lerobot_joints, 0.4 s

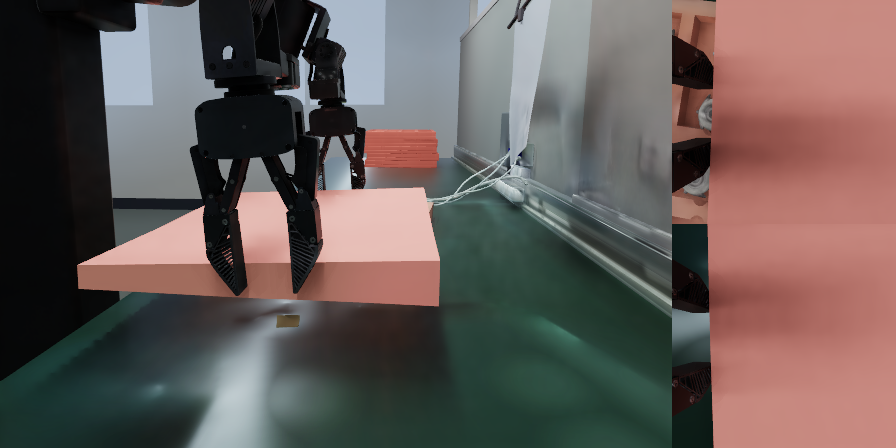R joints 32 -49 8 -114 42 23 58, 205 -362 95, 7 2 -100, 100 -3 7, 47. L joints 5 40 -51 -120 -56 56 -64, 218 171 92, 8 -5 -100, -100 0 -8, 47. Camera 314 -853 239, -10 98 -18, 100 10 0
{"right_j1.pos": 32.5, "right_j2.pos": -48.8, "right_j3.pos": 8.3, "right_j4.pos": -114.2, "right_j5.pos": 42.3, "right_j6.pos": 22.8, "right_j7.pos": 57.8, "right_grip.pos": 46, "left_j1.pos": 5.1, "left_j2.pos": 39.9, "left_j3.pos": -51.4, "left_j4.pos": -119.5, "left_j5.pos": -55.9, "left_j6.pos": 55.7, "left_j7.pos": -64.3, "left_grip.pos": 46}

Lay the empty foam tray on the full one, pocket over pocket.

{"right_j1.pos": 28.9, "right_j2.pos": -43.0, "right_j3.pos": 16.7, "right_j4.pos": -119.2, "right_j5.pos": 49.3, "right_j6.pos": 30.3, "right_j7.pos": 62.0, "right_grip.pos": 45, "left_j1.pos": 8.8, "left_j2.pos": 47.5, "left_j3.pos": -44.0, "left_j4.pos": -121.2, "left_j5.pos": -46.6, "left_j6.pos": 47.9, "left_j7.pos": -59.6, "left_grip.pos": 45}
